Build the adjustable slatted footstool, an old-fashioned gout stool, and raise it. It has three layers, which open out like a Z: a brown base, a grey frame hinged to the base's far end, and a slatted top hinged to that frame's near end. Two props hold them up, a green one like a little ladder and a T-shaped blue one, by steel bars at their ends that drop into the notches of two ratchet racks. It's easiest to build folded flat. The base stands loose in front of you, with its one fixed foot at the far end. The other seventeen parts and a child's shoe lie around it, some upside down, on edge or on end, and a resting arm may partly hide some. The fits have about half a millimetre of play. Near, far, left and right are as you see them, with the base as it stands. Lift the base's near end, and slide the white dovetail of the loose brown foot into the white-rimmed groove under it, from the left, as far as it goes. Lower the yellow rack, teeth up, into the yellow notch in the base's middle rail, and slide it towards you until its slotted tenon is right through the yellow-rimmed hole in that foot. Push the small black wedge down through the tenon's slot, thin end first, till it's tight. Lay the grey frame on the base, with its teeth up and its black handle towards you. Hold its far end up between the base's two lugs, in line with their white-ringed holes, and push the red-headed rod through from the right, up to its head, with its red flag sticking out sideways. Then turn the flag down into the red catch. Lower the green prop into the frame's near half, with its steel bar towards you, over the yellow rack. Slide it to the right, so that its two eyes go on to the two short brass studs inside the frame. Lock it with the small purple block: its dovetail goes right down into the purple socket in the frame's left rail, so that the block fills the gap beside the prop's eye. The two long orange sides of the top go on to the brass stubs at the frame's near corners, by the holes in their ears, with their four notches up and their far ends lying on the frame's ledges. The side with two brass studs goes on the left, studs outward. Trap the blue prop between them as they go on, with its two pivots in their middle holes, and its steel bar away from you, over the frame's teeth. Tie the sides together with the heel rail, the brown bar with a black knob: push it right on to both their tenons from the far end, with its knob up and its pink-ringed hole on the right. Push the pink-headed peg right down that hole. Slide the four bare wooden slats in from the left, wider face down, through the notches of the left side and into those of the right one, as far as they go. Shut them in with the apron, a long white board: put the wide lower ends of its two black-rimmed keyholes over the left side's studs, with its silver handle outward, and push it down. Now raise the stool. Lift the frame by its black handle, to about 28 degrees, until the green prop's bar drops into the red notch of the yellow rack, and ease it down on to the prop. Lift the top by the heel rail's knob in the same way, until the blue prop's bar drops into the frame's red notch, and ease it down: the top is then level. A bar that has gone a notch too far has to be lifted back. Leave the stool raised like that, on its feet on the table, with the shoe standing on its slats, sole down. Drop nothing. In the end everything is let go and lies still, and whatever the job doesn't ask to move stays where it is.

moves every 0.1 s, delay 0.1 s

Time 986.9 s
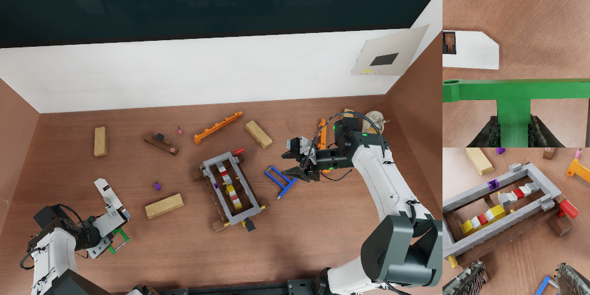C562 R545665324419558513516500599050 L417699283510597524567511426020

L572486518502502498490
L571488516500501498490
L568490515499499498490
L566490514499499499490
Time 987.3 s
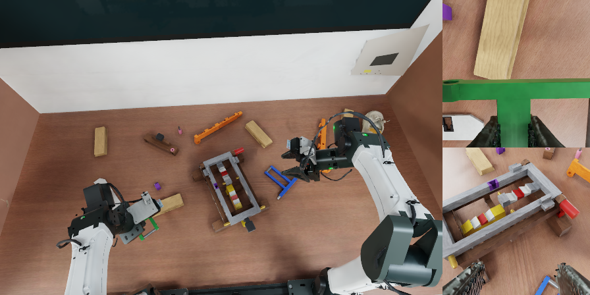C562 R545665324419558513516500599050 L442693292514596525557513419020

L564488517500498500490
L562484523502498501490
L562485526503498501490
L562488526502499502490
